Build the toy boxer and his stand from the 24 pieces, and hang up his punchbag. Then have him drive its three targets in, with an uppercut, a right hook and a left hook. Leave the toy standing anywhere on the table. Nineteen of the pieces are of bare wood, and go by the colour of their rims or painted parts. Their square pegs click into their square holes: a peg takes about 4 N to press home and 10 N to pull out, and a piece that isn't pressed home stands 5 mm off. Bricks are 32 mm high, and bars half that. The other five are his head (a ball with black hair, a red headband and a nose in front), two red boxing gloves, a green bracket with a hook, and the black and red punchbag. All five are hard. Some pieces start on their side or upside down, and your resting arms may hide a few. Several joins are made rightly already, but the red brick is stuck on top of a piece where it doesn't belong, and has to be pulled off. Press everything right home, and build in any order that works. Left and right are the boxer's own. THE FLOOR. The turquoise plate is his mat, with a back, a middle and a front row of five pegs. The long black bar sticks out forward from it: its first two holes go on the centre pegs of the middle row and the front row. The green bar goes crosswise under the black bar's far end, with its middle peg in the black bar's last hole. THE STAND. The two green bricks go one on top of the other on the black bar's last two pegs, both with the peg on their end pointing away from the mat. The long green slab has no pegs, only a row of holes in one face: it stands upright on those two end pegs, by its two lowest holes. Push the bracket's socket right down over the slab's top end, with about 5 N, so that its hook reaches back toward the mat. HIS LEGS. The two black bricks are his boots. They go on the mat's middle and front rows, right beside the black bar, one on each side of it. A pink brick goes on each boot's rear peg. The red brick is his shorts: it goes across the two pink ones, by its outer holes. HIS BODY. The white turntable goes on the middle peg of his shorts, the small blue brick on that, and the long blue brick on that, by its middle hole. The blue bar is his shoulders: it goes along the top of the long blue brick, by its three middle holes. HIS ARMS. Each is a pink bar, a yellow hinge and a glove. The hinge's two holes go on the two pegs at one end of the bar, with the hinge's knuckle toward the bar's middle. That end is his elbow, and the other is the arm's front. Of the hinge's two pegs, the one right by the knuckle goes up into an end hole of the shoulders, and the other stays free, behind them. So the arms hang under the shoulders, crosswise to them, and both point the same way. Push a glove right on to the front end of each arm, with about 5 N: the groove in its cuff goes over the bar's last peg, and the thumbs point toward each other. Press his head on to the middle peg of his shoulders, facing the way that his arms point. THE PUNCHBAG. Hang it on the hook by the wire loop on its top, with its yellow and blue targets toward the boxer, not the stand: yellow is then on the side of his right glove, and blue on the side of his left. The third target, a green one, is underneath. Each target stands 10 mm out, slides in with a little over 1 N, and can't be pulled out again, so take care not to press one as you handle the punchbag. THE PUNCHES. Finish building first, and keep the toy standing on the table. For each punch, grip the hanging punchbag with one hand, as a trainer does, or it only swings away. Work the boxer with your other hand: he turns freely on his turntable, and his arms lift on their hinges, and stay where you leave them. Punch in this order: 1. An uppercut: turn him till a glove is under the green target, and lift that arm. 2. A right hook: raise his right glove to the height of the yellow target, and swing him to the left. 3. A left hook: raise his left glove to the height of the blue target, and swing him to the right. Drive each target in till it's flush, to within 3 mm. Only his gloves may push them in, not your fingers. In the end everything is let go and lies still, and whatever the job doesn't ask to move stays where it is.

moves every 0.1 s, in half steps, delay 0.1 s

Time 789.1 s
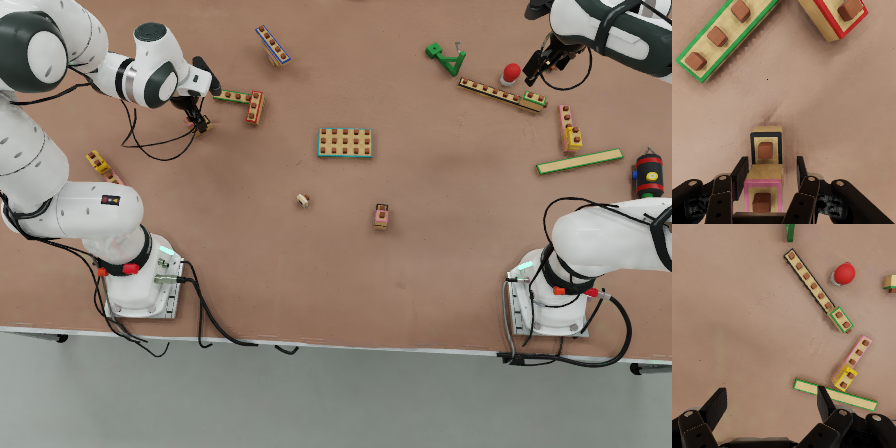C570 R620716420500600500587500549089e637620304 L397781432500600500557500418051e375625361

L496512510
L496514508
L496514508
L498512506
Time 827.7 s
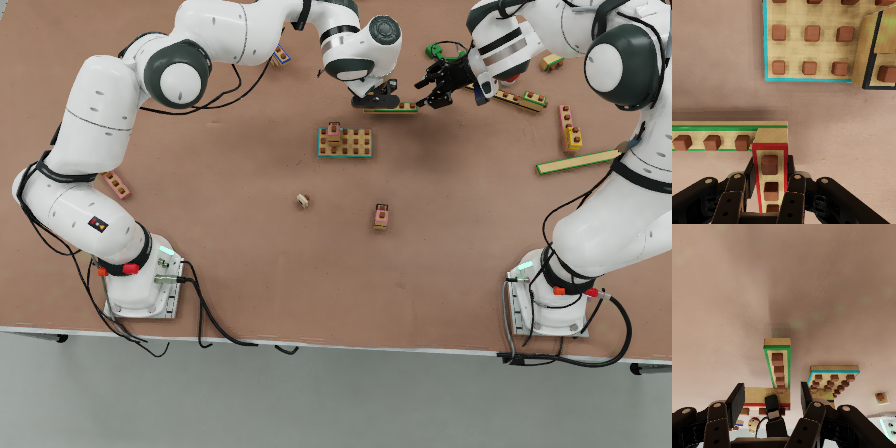C570 R556767447428570501499500400059e621635366 L522772451498597525400498500032e419669389

R500506498 L520510500500506496490
R500504498 L516508500
L508504502
hold
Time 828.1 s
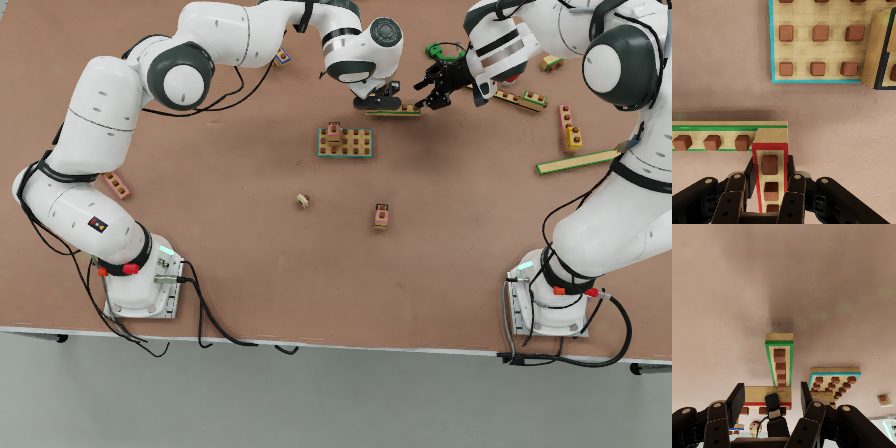C570 R555768446429571501498500400059e620635367 L525773451500597525400499502032e420671389

hold
L498496500
hold
L498498498
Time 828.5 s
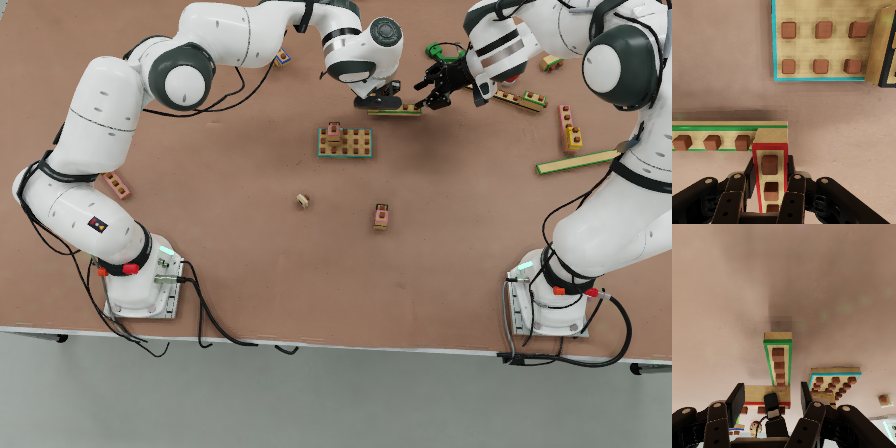C570 R555768447430571502498500400059e620635367 L525774451501597525400500503032e420671389

L498498498
L498498498
L498498498
L498498498
L498498498
L498498498
L498498498
L498498498
L498498498
L498498498
L498498498
R492508498 L498506498
R484516496 L498514498
R478524494 L498522498
R474530496 L498530498
R476532500 L498534498
R476532504 L500538500
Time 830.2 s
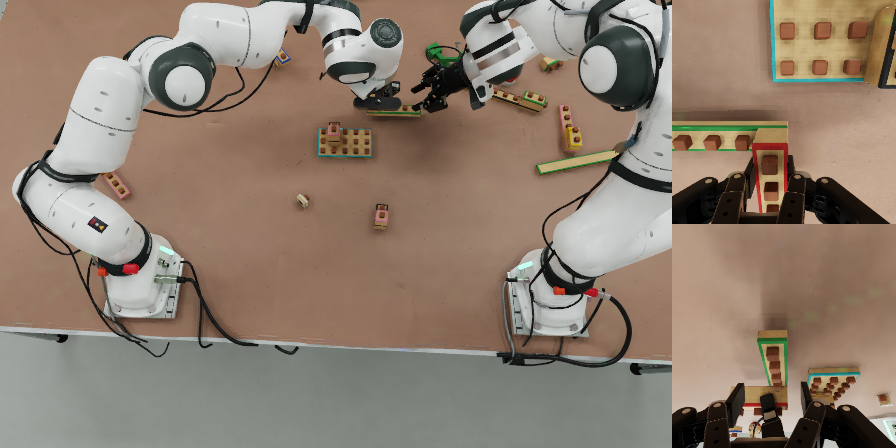C570 R553769445429571501497498400059e619636367 L525774451500597525400500503032e420671389

R476528508 L500536500
R478526510 L502532500502498500490
R484520512 L502524500
R488514512 L502518500
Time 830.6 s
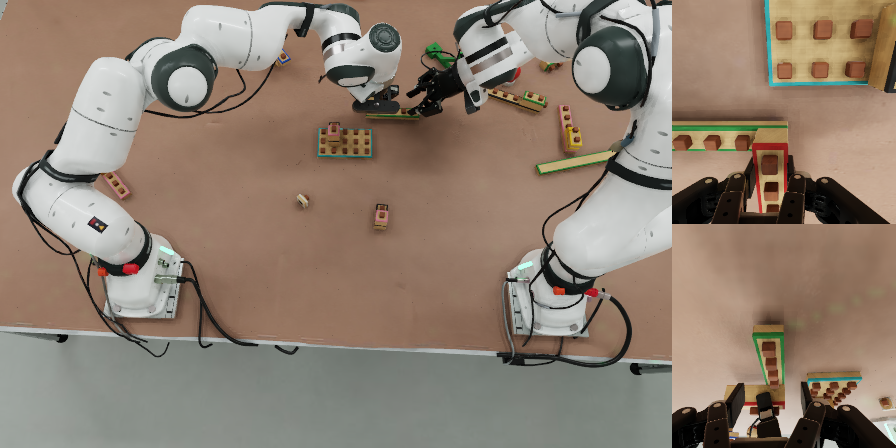C570 R550773444429571500497498400059e617637369 L525778451500597525400499504032e421673390

R492508512 L504514502
R494506512 L502512502
R494504510 L502512504
R498504508 L502512504
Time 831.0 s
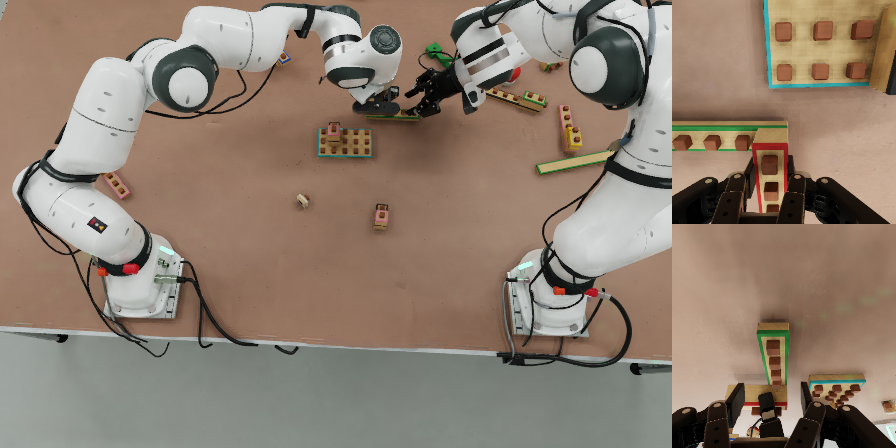C570 R549774445430571501498499400059e617638370 L525779450500597525400499504032e421673390

R500504504 L502512502
L502510500
L502506500
hold
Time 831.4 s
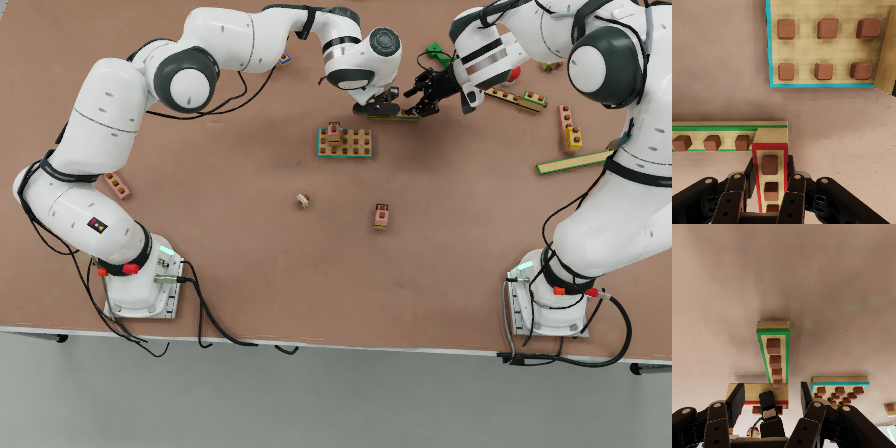C570 R549775445430571501498500400059e617639371 L525780451500597526400499503032e421674390

hold
hold
R498496498
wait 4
R492504496
R484512494498500502500
R470524494
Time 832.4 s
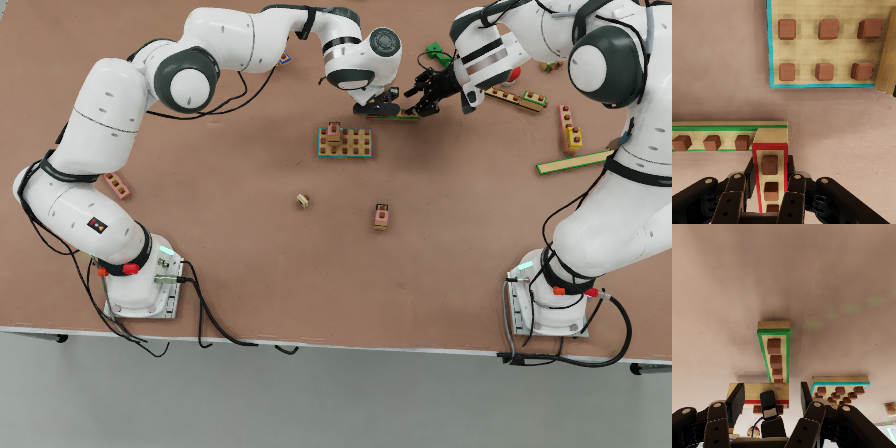C570 R549775445429571502498500400059e617639371 L525780451500597526400499503032e421674389

R462536496
R458548500
R456554504
R460552506
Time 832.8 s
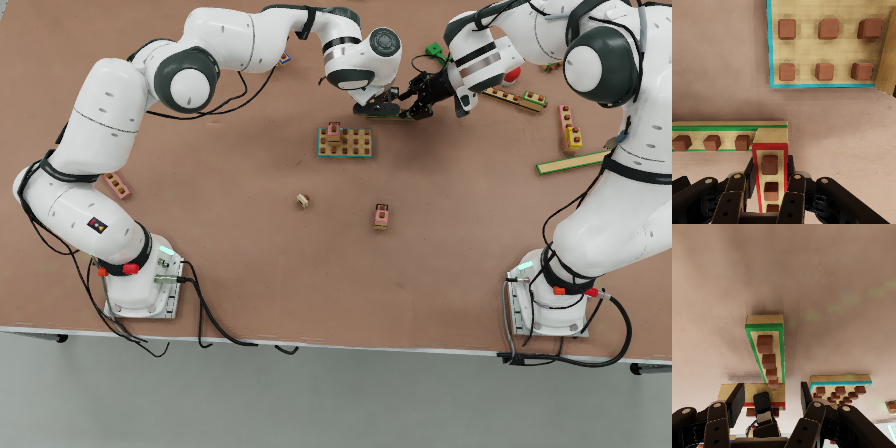C570 R545777444428570501498499400059e616641372 L525780451500597526400499503032e421674389

R464548506
R472538508500500498492
R480528508500500498492
R488518508500500498492
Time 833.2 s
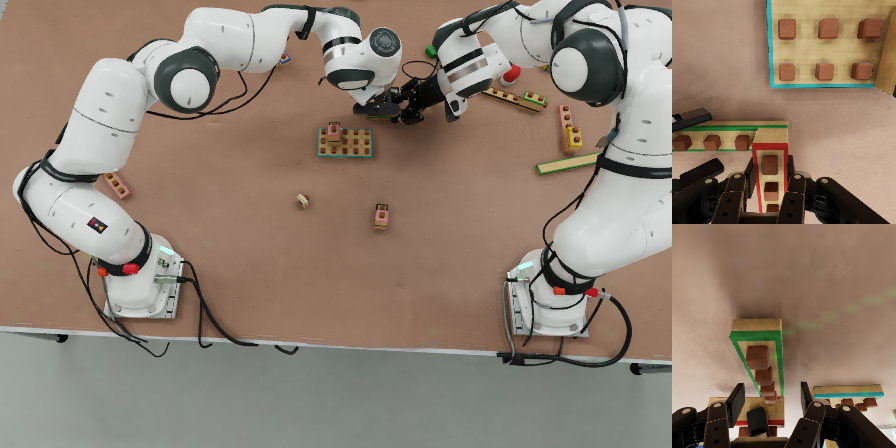C570 R539783444428570500498498400056e613646376 L525780451500597526400499503032e421674390

R494512506
R496510504
R498508502
R498508502
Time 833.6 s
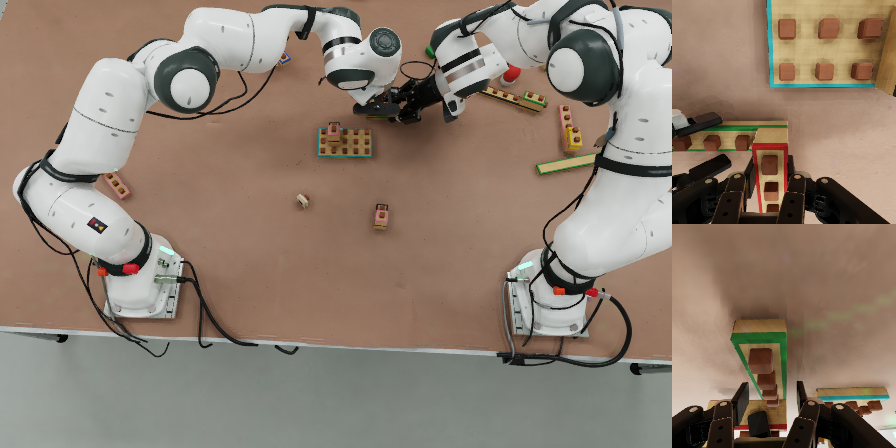C570 R538784445428570500498498400051e612647377 L525780451500597526400499503032e421674390

R498508502
R498508500
R498506500
R500504502500502500460
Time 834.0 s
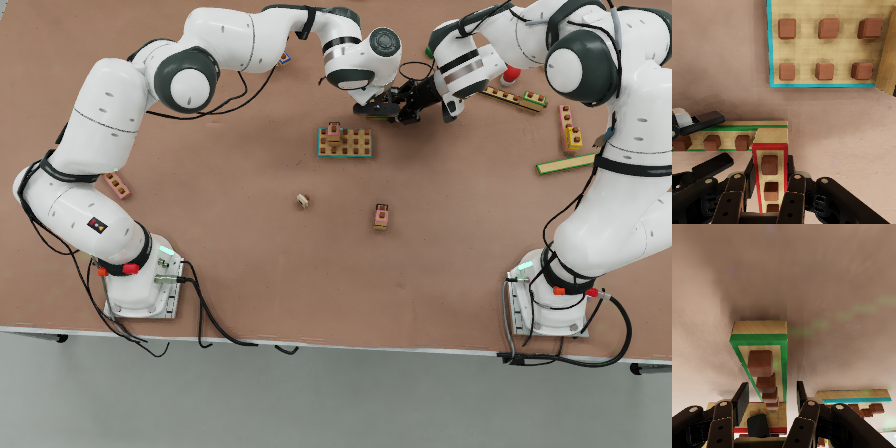C570 R538785445429570500498498400051e612647377 L525780451500597526400499503032e421674390

R502500502500502500460
R502498502500502500460
R502498502500500500465
R502498500500500500468
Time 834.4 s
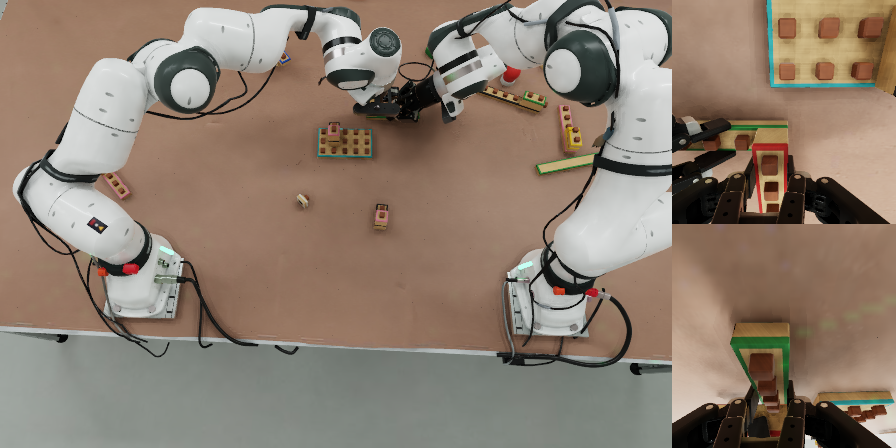C570 R537786445429570501497498400032e611648377 L525780451500597526400500503032e421674390

R502498500500500500468
R502498500500500500468
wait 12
R502506498 L500502498
R500512498 L498500496
R502524498 L498500496
R502534496498500498490 L498500496
R504546494 L498500496
R506556494 L498498496
R506564492496500496490 L498494498
R506572492496500494490 L500490498
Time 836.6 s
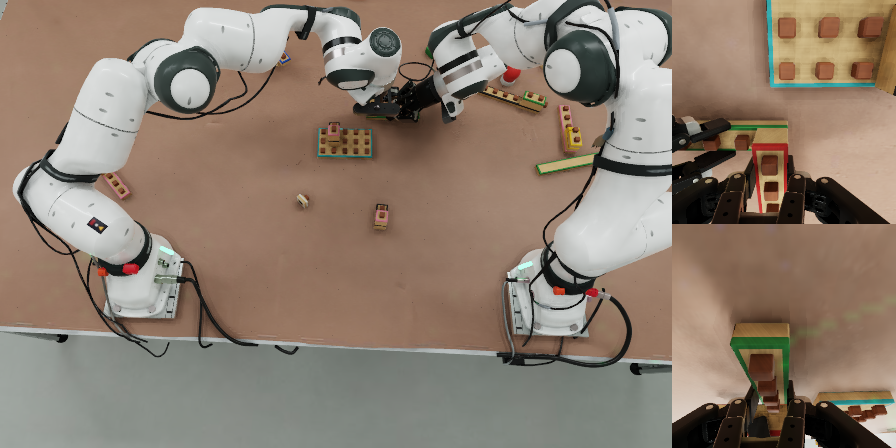C570 R537786445428570501497498400032e611648378 L525780451500597526400499503032e421674390

R506572492496500494490 L500486498
R506572492496500494490 L502480500
R506572492496500494490 L502476500
R506572492496500494490 L502470502
R506572492496500494490 L504466502498500500490
R506572492496500494490 L504464502
R506572492496500494490 L504462502
R506572492496498494490 L504460504
R506572492496498494490 L504460504
R508572492496498494490 L504460504
R508572490496498494490 L506460502
R508572490496498494490 L506460502
R508572490496500492490 L506460502
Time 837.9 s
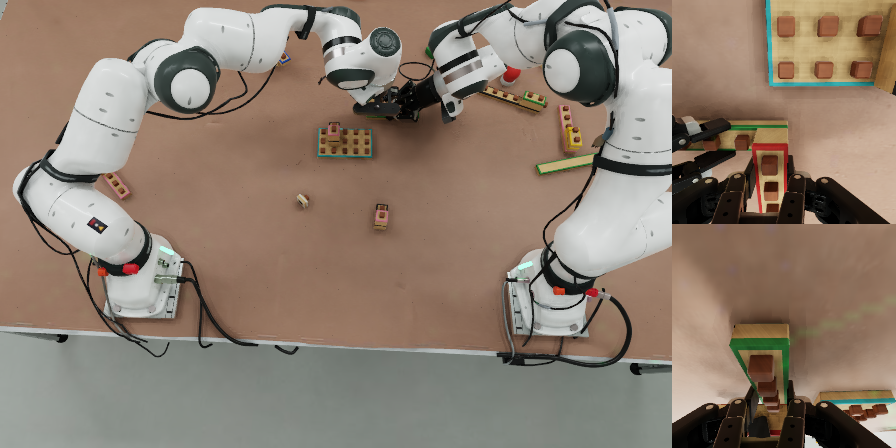C570 R537785445428569501497498400032e611648378 L525780451500597526400499503032e421674390

R510574488496498492490 L508462500
R512576484496498492490 L510468498
R514578482496498492490 L510472496
R514580480496498490490 L512476496
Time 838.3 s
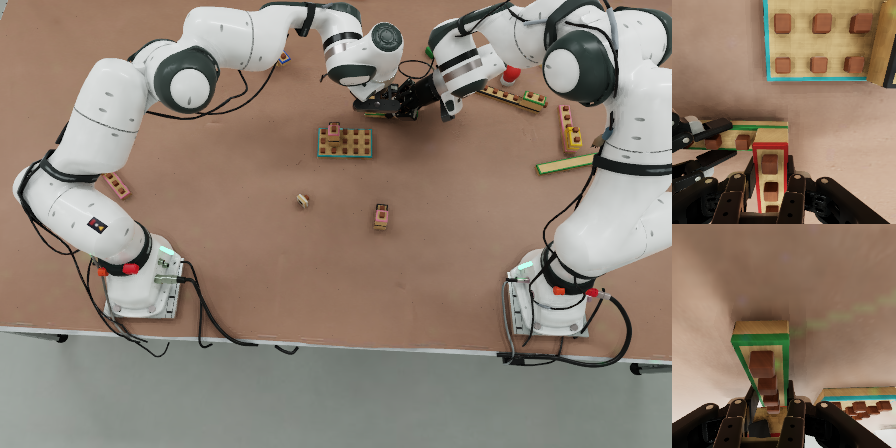C570 R536785447427569501497499400031e611648378 L524778452498597525400498503032e421674389

R516580480496498490490 L510478496
R516580480496498490490 L510480496
R516582480496498490490 L510480496
R516582478496498490490 L510482494
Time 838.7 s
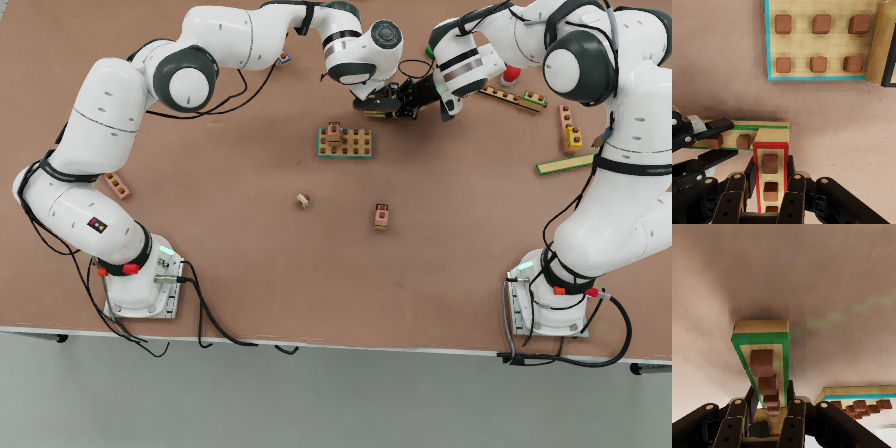C570 R536784447427568501497499400031e611648378 L524777452499597524400498502032e421674390

R516582478496498490490 L510484494
R516584478496498490490 L510486494
R516584478496498490490 L510488494
R516586476496498488490 L508490494
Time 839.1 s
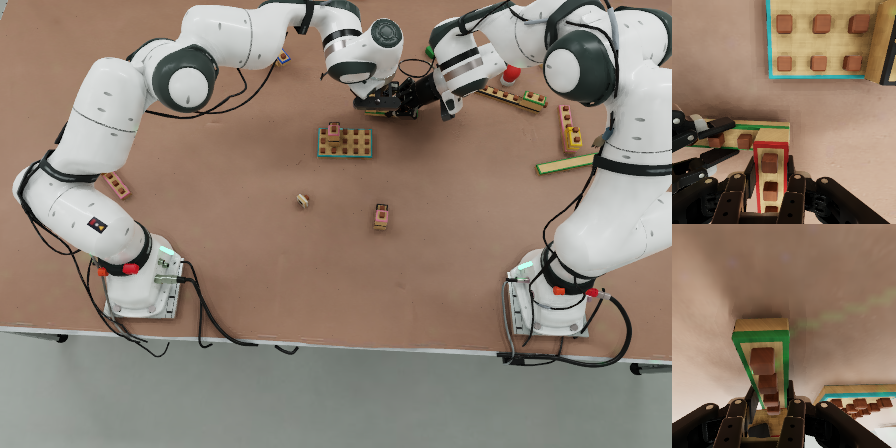C570 R536784447427568501497499400031e611648378 L524776452499597525400498502032e421673390

R516586476496498488490 L508490494
R516586476496498488490 L508490494
R516586476496498488490 L504500496496502496490
R516586476496498488490 L498508496492502498490
R516586476496498488490 L498512496492502498490
R516586478496498488490 L500518498494502498490
R518586478496498488490 L500518498
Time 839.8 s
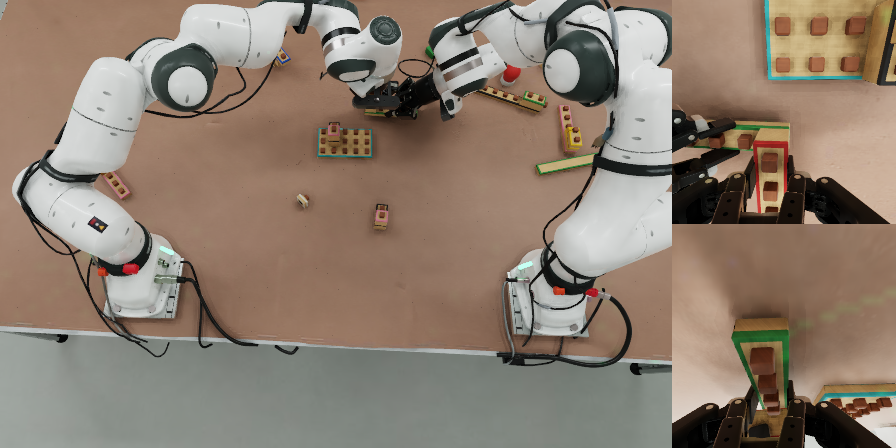C570 R536784447427568501497499400031e611648378 L524776452500597523400499503032e421673390

R518586478496498488490 L500520498
R518586478496498488490 L500520498
R518586478496498488490 L500520498
R518586478496498488490 L500518498496500500490
R518586478496498488490 L500514498494500502490
R518586478496498488490 L500514498492500502490
R518586478496498488490 L500512498492500500490
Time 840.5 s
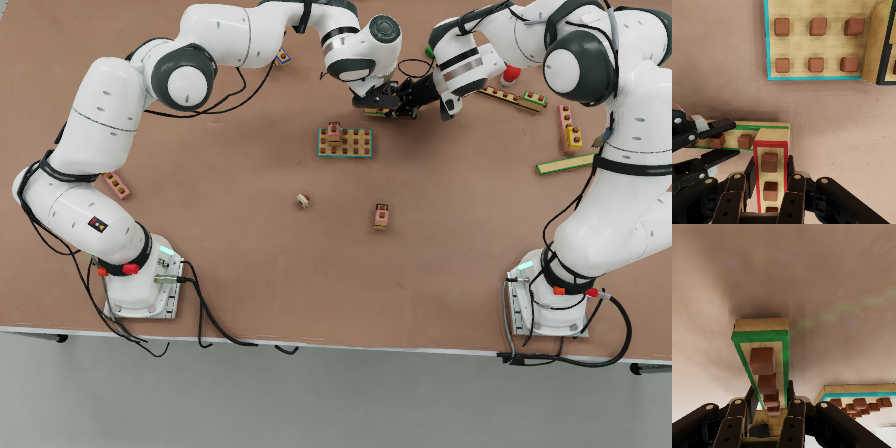C570 R536784447427568501497499400031e611648378 L524776452500598522400499503032e420673390

R518586478496498488490 L500510498492500498490
R518586478496498488490 L500510498492500496490
R518586478496498488490 L502508498492498496490
R518584478496500488490 L502506500492498496490
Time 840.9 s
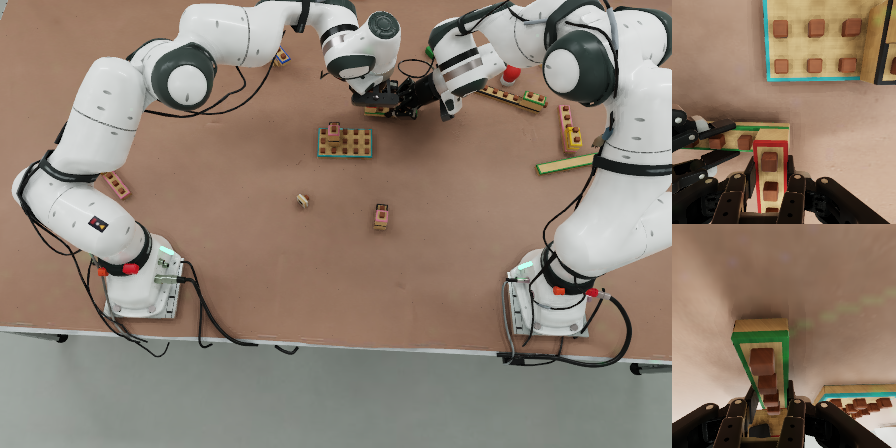C570 R536784447427568501497499400031e611648378 L524776452500598519400499504032e420674391

R520584480496500488490 L502504500494500500490
R520584480496500488490 L502502500494500502490
R520584480496498488490 L502500500494498504490
R520584478496498488490 L502500500492498506490
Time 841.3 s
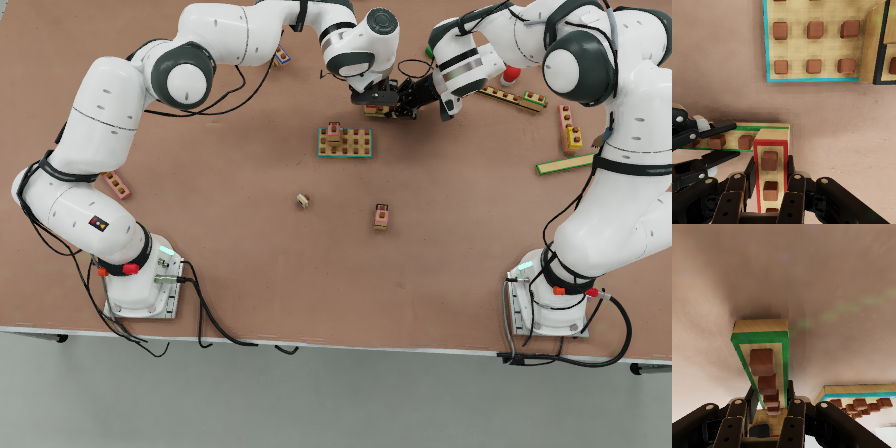C570 R536784447427568501497499400031e611648378 L524776452501599516400500504032e420675391

R520584478496498488490 L502498500494498504490
R520584478496498488490 L504498500494498502490
R520584478496498488490 L504498500494498498490
R520584478496498488490 L504496500494498496490
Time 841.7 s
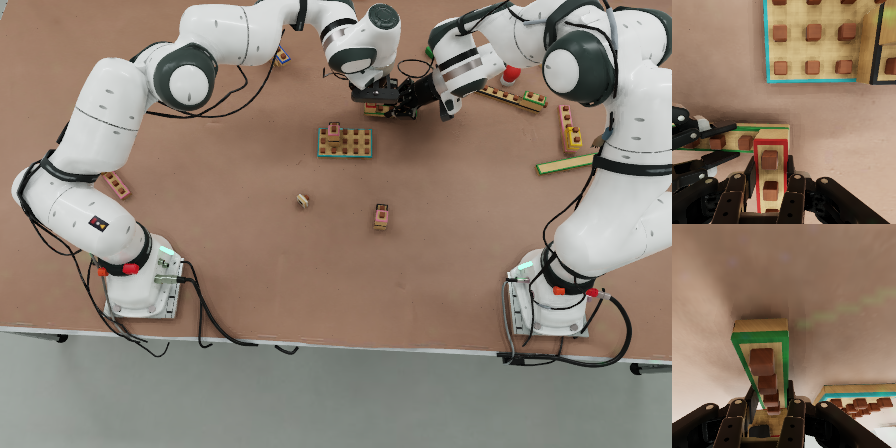C570 R536784447427568501497499400031e611648378 L524776452500599513400499504032e420676391

R520584478496498488490 L504494500494498496490
R520584478496498488490 L504494500494500496490
R522584478496498488490 L504492500494500500490
R522584478496498488490 L504492500494500502490
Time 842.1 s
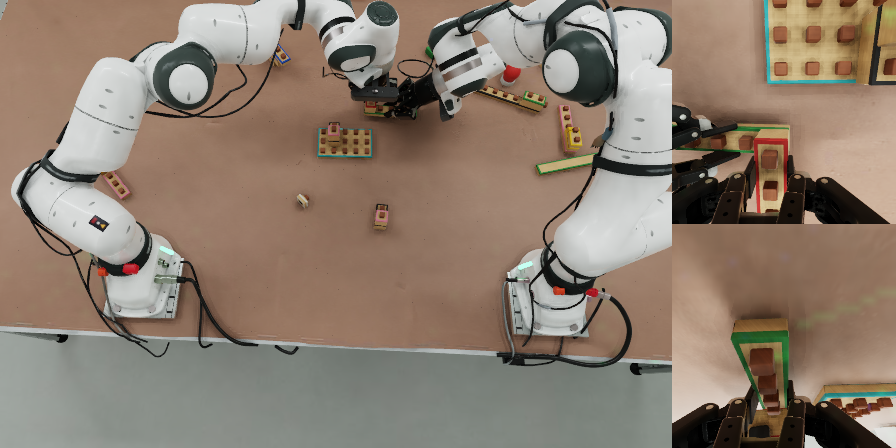C570 R536784447427568501497499400031e611648378 L524776452501599511400500504032e420677392

R522584478496498488490 L504490500492500504490
R522586478496498488490 L504490500492500506490
R524586478496500488490 L506492500494500504490
R524586478496500488490 L506492500
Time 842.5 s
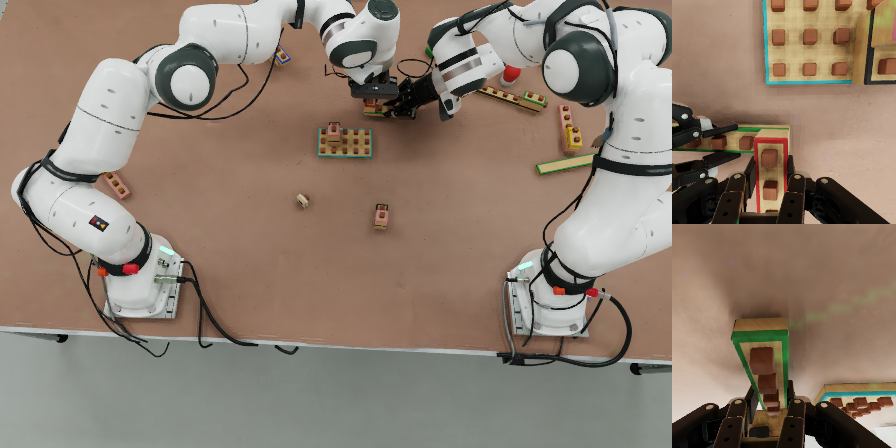C570 R535784447427568501497499400031e611648378 L523775452499600508400499504032e421678392

R526588478496498488490 L508494498
R526588476496498488490 L506494498
R526588476496498488490 L506494498
R526588476496498488490 L506494498
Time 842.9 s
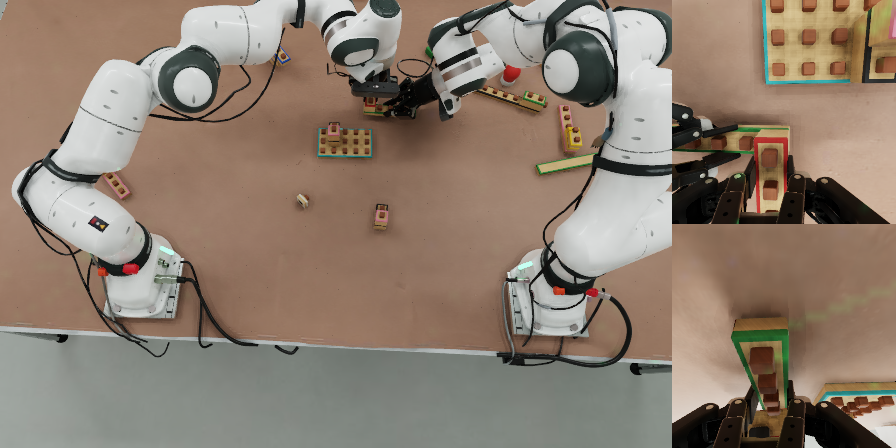C570 R535784447427568502497499400031e611648378 L523775452498600507400498504032e421679392

R526588476496498488490 L506496498
R526588476496498488490 L506496498
R526588476496498488490 L506496498
R526588476496498488490 L506496498
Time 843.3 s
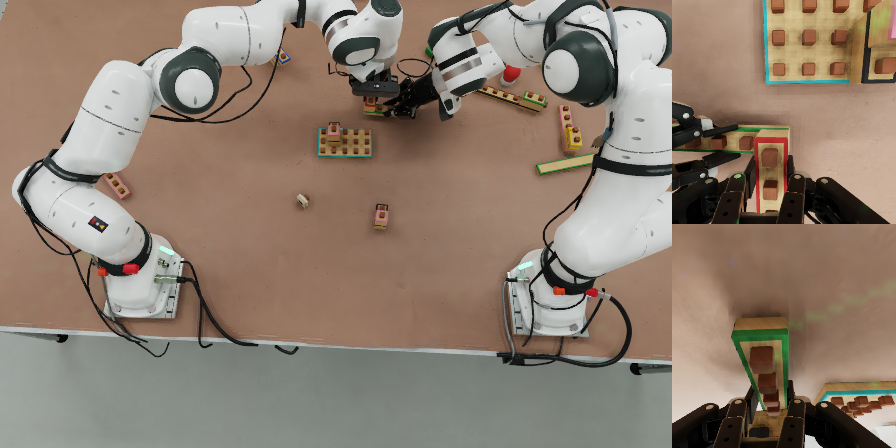C570 R535783447427568502497499400031e611648378 L523775452498600506400497504032e422680392

R528590472494498488490 L506502498
R532592468494498488490 L504506498
R534594466494498486490 L502510498
R536594462494498486490 L502514498
R538596460494496486490 L500518498
R540596458492496486490 L500520496
R540596458492496486490 L498524498
R540596458492496486490 L498526498500500500490
R540596458492496486490 L498526498
R540596458492496486490 L498526498
R540596458494496486490 L498526498
R540596458494496486490 L498526498
R540596458494496486490 L498524498
R538594458494496486490 L498524498
R538592460494496486490 L498520498
R500500500500500500490 L500500500
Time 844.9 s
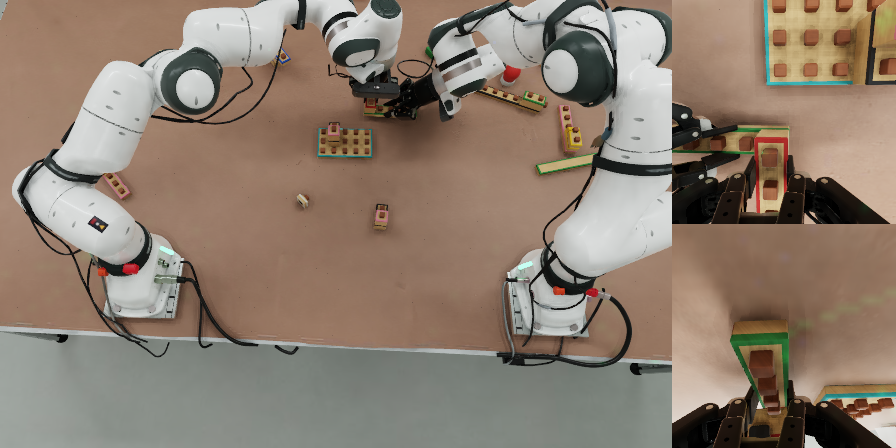C570 R536784447427568501497498400032e611648378 L524776452498600506400498504032e422681392

R500500500 L500500500
R500498500
R500498498
R500498494 L498502496
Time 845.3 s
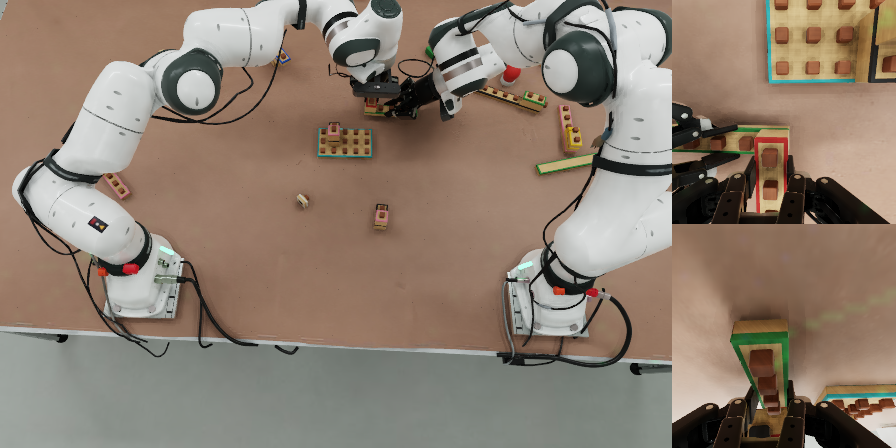C570 R536784447427568502496499400032e611648378 L524776452499600506400498504032e422681391

R500496492 L496504496
R502494492 L496504496
R502494490 L496504496
R502494490 L496504496
R502494490 L496506494
R500494490 L494506494
R500494488 L494506494
R502500488498500498490 L494510494
R502506488498500494490 L492514494
R502512486496500490490 L490518496
R502518486496500488490 L488520496
R504524486494498486490 L488522496
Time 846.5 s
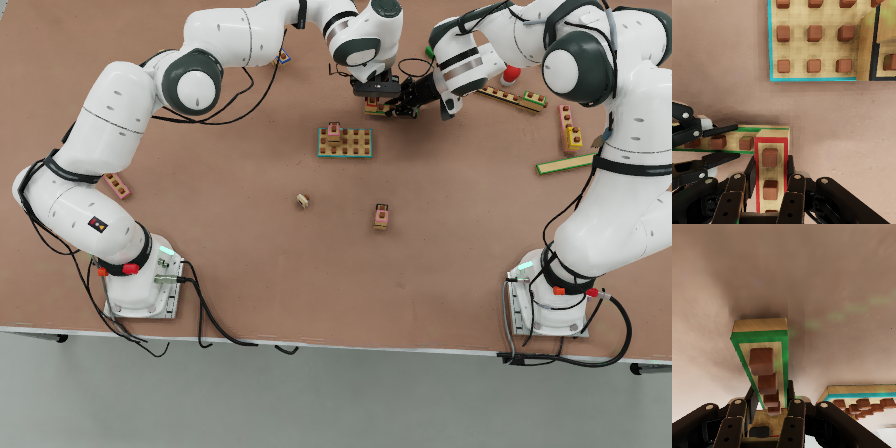C570 R536784448427569502496499400032e611648378 L524776452499600507400498503032e422681391

R504530484492498484490 L488524496
R504532484492498484490 L486524498
R504534484494500484490 L486524498
R504534484494500486490 L486522498
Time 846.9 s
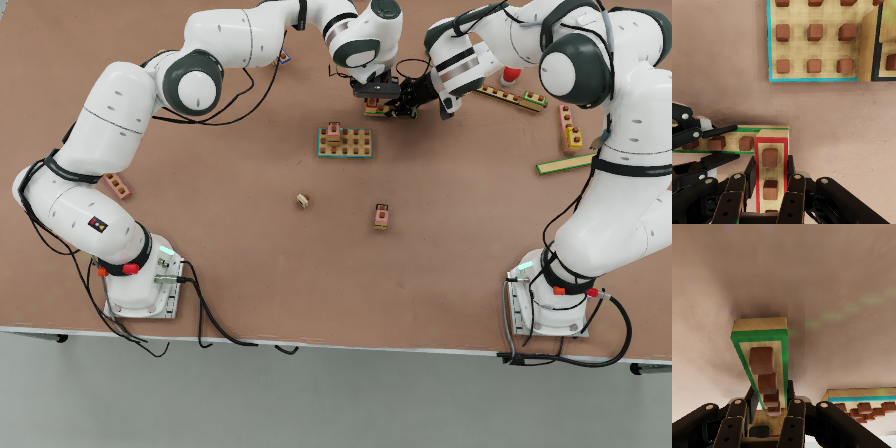C570 R536785448430572502496498400032e609648377 L524777452499600507400498503032e423681391

R506534484494498488490 L486522498
R506532484494498490490 L486520498
R506532484494498490490 L486518498
R506532484494498492490 L486518498498500500519
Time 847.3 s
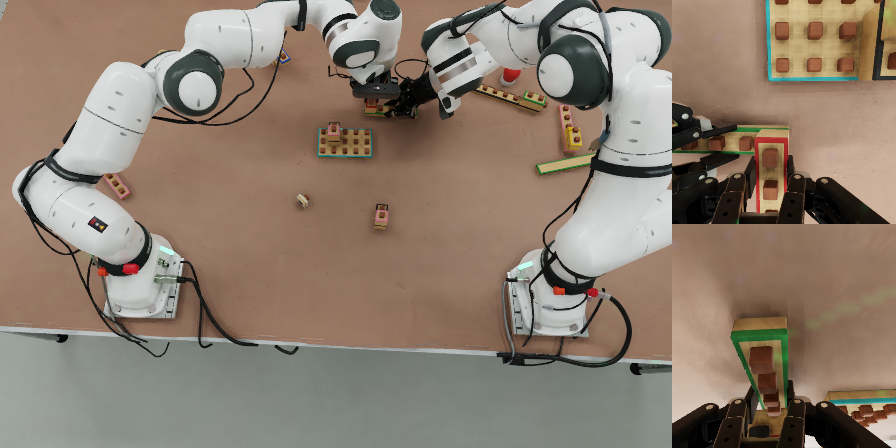C570 R536785448432573502495498400031e609648377 L524778453499600507400499504032e423682392

R506532484494498492490 L486518498498500500519
R506532484494498492490 L486518496498500500519
R504530484496498492490 L482518496498500502511
R504526486496496494490 L478518498
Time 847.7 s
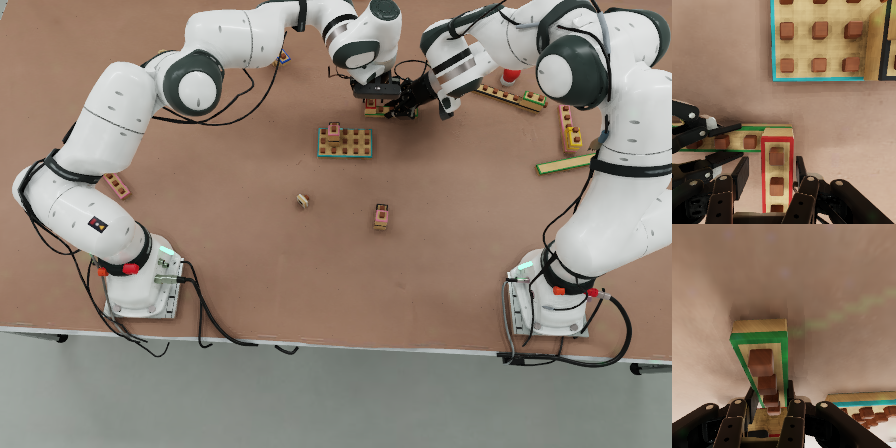C570 R536786447433574501495497400032e608648377 L525778452500600507400500504050e422682392

R504526486496496494490 L478512502
R504526486496496494490 L484506504
R504526486498496494490 L492500502
R504526486498496494490
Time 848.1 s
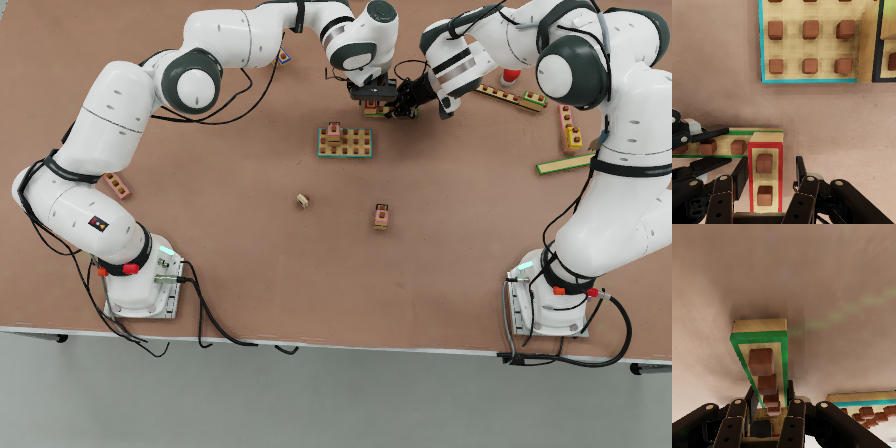C570 R536786447433574501495497400031e608648377 L522781452499600505400499503050e421682392

R504526486498496494490 L502494498
R504526486498496494490 L502494498
R504526486498496494490 L502496492506500500500
R504526486498496494490 L500500488512500500500
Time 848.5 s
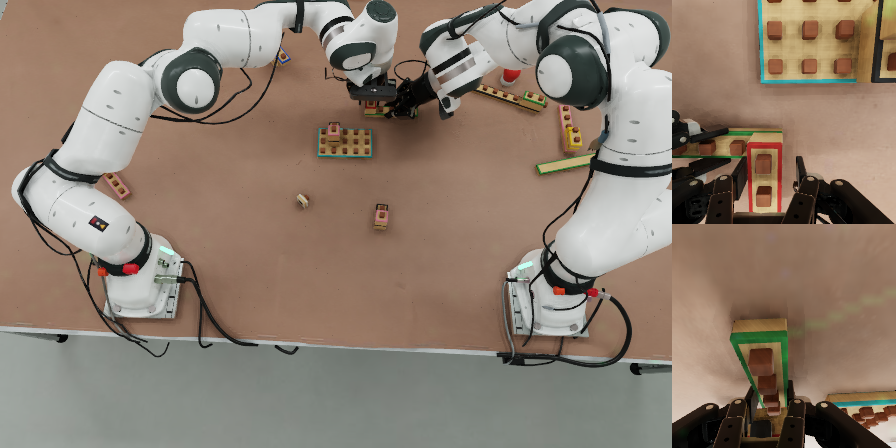C570 R536786447433574501495497400031e608648377 L522781452499600505400499503050e421682393

R504526486498496494490 L498502484516500500500
R504526486498496494490 L492504486520500502500
R504526486498496494490 L486502492520500502500
R504526486498496494490 L484500498518500502500
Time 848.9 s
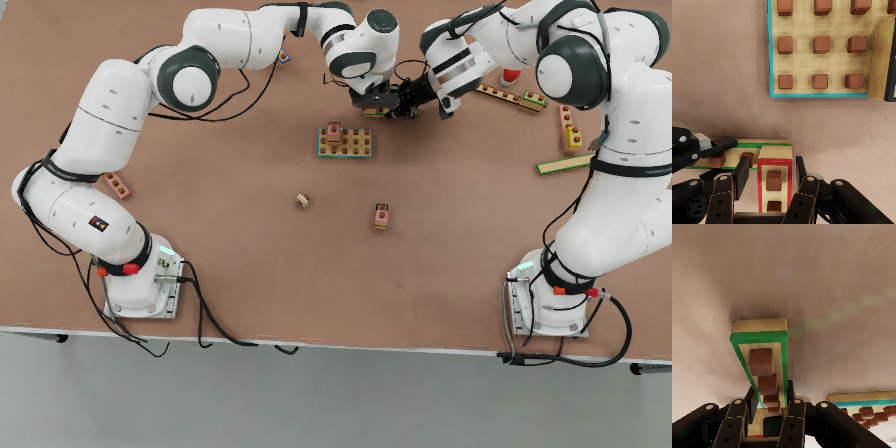C570 R536786447433574501495497400031e608648377 L525781448501600509400501503050e421678392

R504526486498496494490 L484498504514500504500
R504526486498496494490 L484498510512500504500
R504526486498496494490 L486498516510500502500
R504526486498496494490 L490498518508500502500
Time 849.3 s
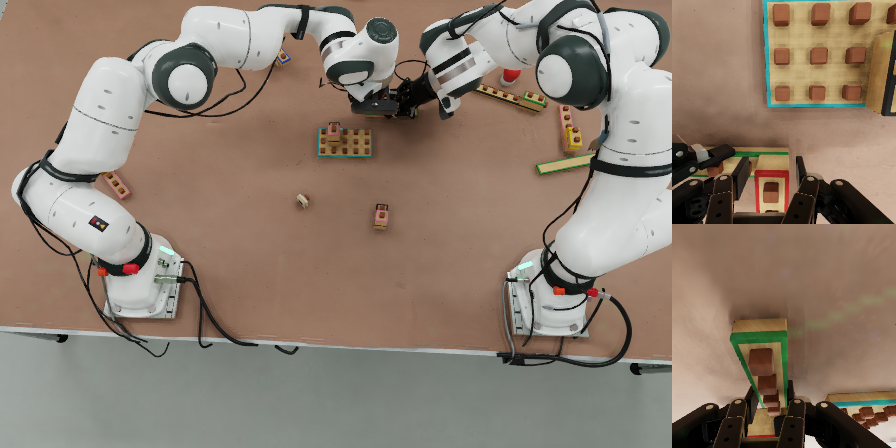C570 R536786447433574501495497400031e608648377 L524781446501599513400500504050e420675391

R504526486498496494490 L492500518508500502500
R504526486498496494490 L492498516508500502500
R504526486498496494490 L494498512506500502500
R504526486498496494490 L496498508
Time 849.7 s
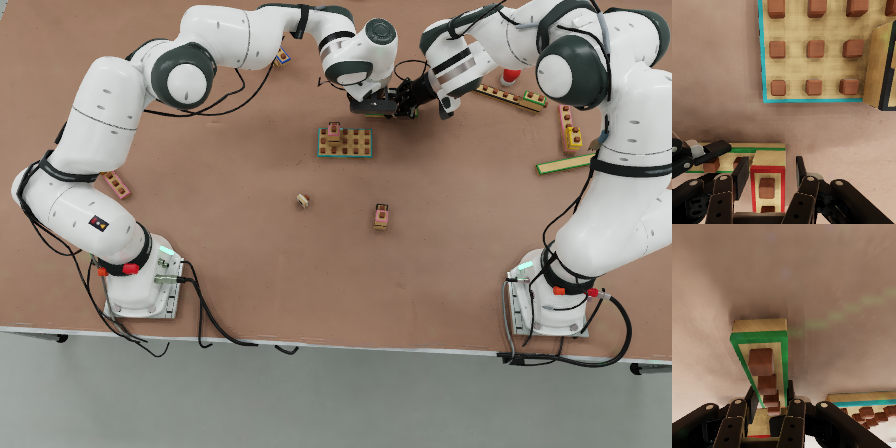C570 R536786447433574501495497400031e608648377 L523781447500599515400500504050e419675391

R504526486498496494490 L498498504
R504526486498496494490
R504526486498496494490
R504526486498496494490
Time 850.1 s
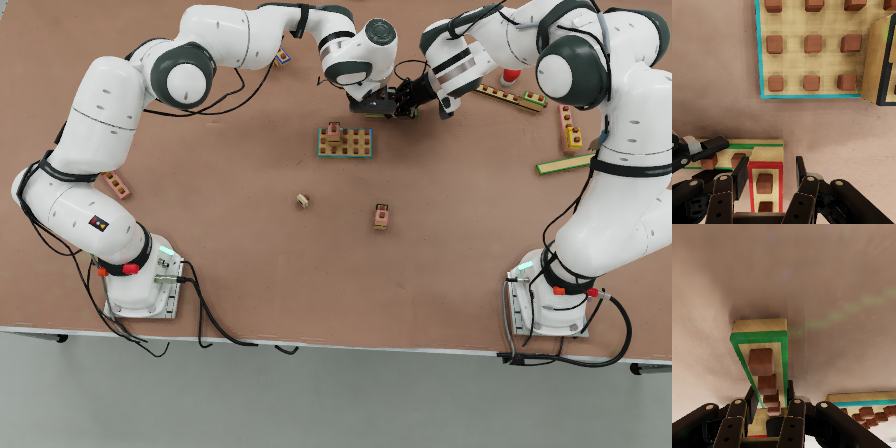C570 R536786447433574501495497400031e608648377 L523781448500599516400499504050e419674391

R504526486498496494490
R504530484498496494490 L504498500
R506534482496496494490 L506496502
R508538482496496494490 L508494504500502498500
R510544480496496492490 L510492504
R510546478496496492490 L510494504
R512550478496496492490 L508496502
R512552476496496492490 L508498502
R514556476494496492490 L508500502
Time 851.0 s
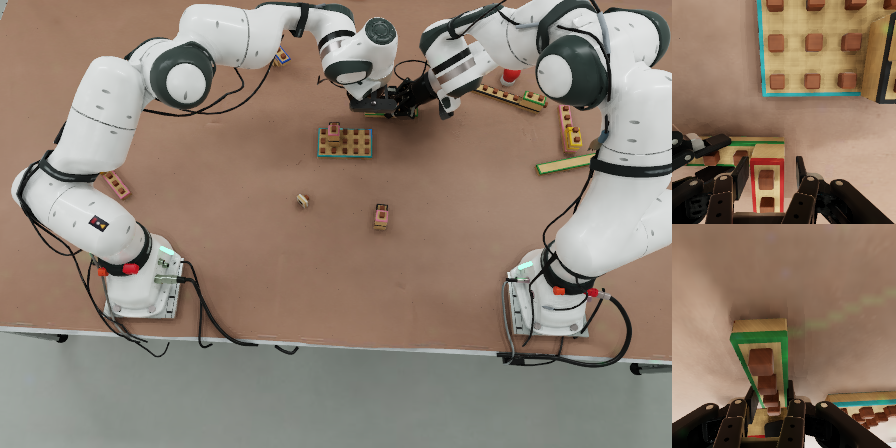C570 R536786447433574501495497400031e608648377 L523780449500599517400500504050e419674391

R514556476494496492490 L508500502
R514554476494496492490 L508500502
R514556476494496492490 L508500502500502500460
R514556476494496492490 L508500502500502500460
R514554476494496492490 L506500502500502500460
R514554476494496492490 L500502502498502502469
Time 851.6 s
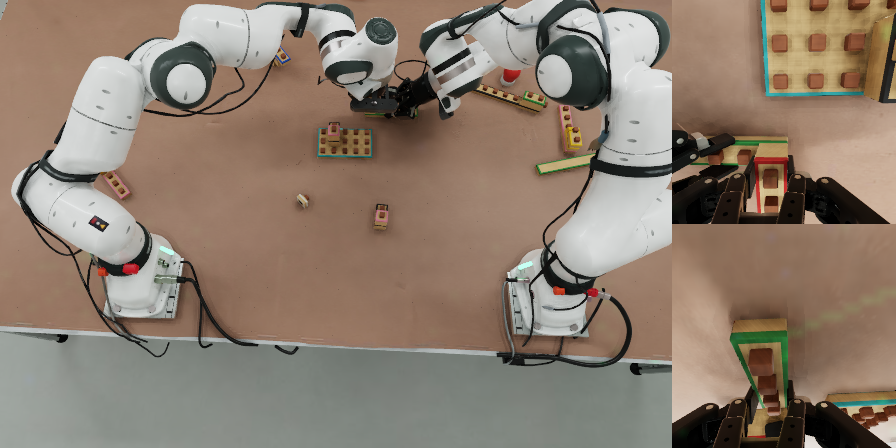C570 R536786447433574501495497400031e608648377 L524780449501599517400501504032e419674391

R514554476494496492490 L502502502498500502469
R514554476494496492490 L502502502498500500469
R514554476494496492490
R514554476494496492490
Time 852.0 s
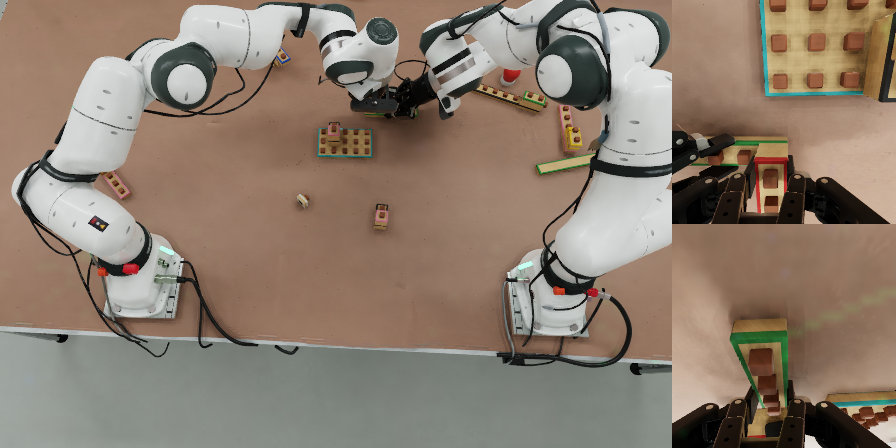C570 R536786447433574501495497400031e608648377 L524780449501599517400500505032e420674391

R514556476494496492490
R514554476494496492490
R514554476496496492490
R514554476496496492490
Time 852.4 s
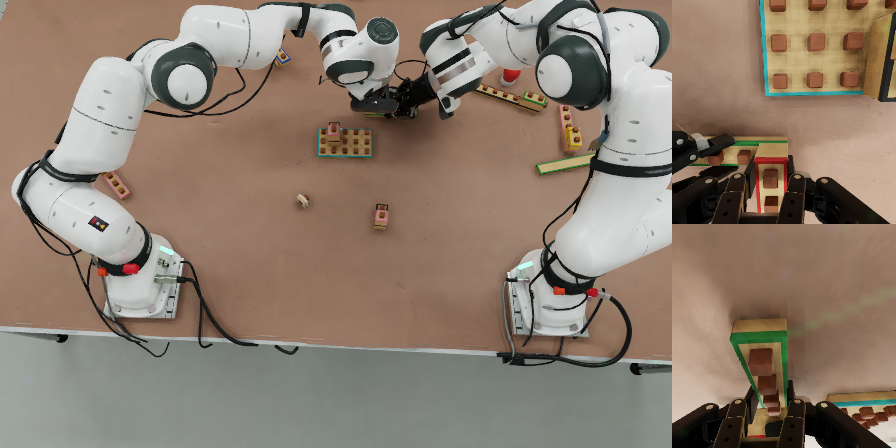C570 R536786447433574501495497400031e608648377 L524780449500599517400500505032e420675391

R514554476496496492490
R514554476496496492490
R514556476496496492490
R514554476496496492490
R514554476496496492490
R514554476496496492490
R514558476494496492490 L500502500
R516562474494496492490 L500500498500500500490
R516566474494496490490
R516568472494496490490 L500498498
R516568472494496490490
R516568472494496490490 L500496498
R516568472494496490490 L500496500500500498490
R516568472494496490490 L500494500498500496490
R516568472494496490490 L500494498500500496490
R516568472494496490490 L500492498502500496490
R516568472494496490490 L500492498
R516568472494496490490 L500490498506500498490
R516568472494496490490 L500490498504500500490
R516568472494496490490 L500488498504500502490
R516568472494496490490 L500486498
R516568472494496490490 L500486498502500504490
R516568472494496490490 L500484498500500504490
R516568472494496490490 L500484500498500504490
R516568472494496490490 L500482500496500500490
R516568472494496490490 L500482500
R516568472494496490490 L498480498498500496490
